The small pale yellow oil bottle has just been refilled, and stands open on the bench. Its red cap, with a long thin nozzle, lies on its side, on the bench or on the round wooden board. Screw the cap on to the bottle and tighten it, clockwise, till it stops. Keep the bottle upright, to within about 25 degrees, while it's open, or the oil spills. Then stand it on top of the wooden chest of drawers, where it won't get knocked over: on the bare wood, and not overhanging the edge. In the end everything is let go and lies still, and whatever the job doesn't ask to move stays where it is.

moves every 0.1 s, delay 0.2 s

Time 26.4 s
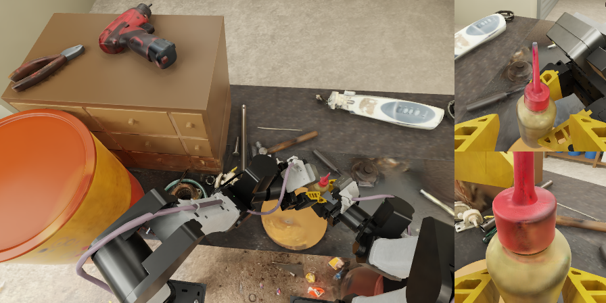C564 R551670306442529576580501560041 L545655304593532519521497402053

L518503496500509499495
L519503500501506500495
L516503500501505500495
L513505500500504500492
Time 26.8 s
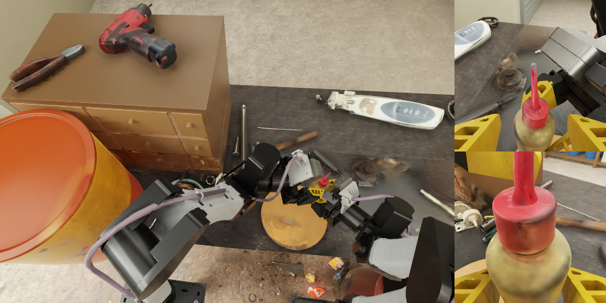C564 R551670306442529576580501560041 L549654304595530509511496401050

L511506501500503501493
L510506501
L508505501
L506506502500502500495
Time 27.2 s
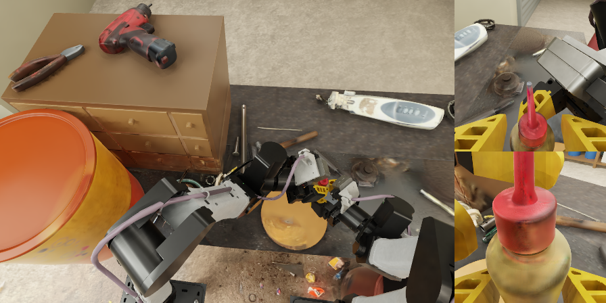C564 R551670306442529576580501560041 L552654304595530507509496400041

L505506502500502500495
L505506502500502501490
L503504501501502500490
L502500500501501500490
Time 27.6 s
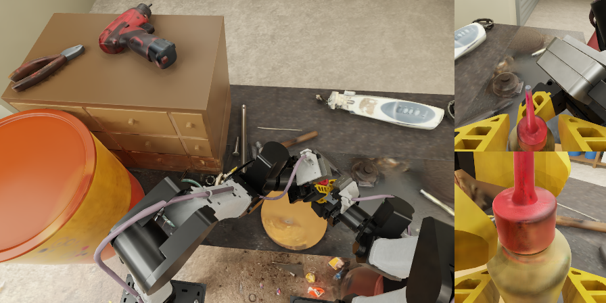C564 R551670306442529576580501560041 L553655304595531507508496400035

L501501499501501500490
L501500500501501500490
L500500501501501500490
L500500501500500500495
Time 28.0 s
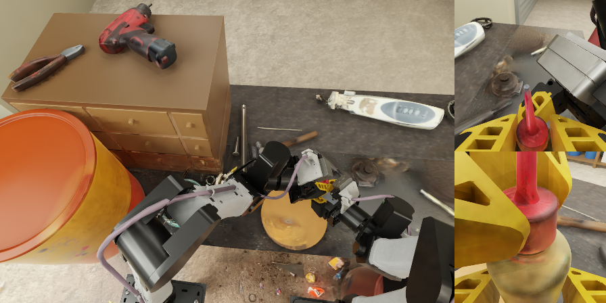C564 R551670306442529576580501560041 L553655304595531506508496400023

L500500501500500500495
L499502500500500500495
L498504500500500500505
R499500500501497500490 L498505500499503500500
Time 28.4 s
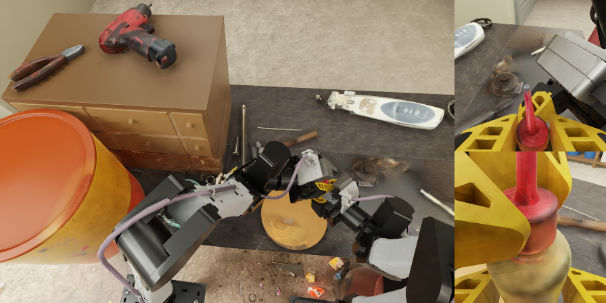C564 R551670306443529577580501560041 L554655304595531506507497400023

R499499500501495500490 L498506500499505500500
R498497501502491500490 L499504499500509500500
R499493503504488499490 L500501499500511499500
R499490504507487498490 L500498498501513498500
R499488504509486497490 L500498497501514498500
